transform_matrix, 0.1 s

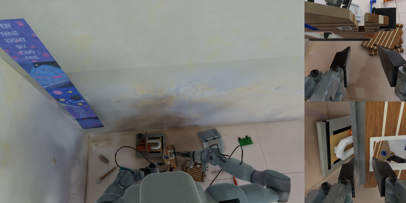R 291 -130 172, 27 80 -54, -14 59 80, 23. L 202 -56 208, 21 -86 -46, -97 -15 -17, 36. Camera 64 36 1572, 41 -3 -91, -8 -100 -1
right matrix: -0.954 -0.137 0.268 0.291 0.139 0.589 0.796 -0.130 -0.267 0.796 -0.543 0.172; gripper: 0.023
left matrix: -0.077 -0.974 0.214 0.202 -0.485 -0.150 -0.862 -0.056 0.871 -0.170 -0.460 0.208; gripper: 0.036

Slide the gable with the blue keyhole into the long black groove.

right matrix: -0.952 -0.175 0.250 0.286 0.116 0.550 0.827 -0.117 -0.283 0.816 -0.504 0.178; gripper: 0.000
left matrix: -0.077 -0.974 0.215 0.202 -0.485 -0.151 -0.861 -0.056 0.871 -0.171 -0.460 0.208
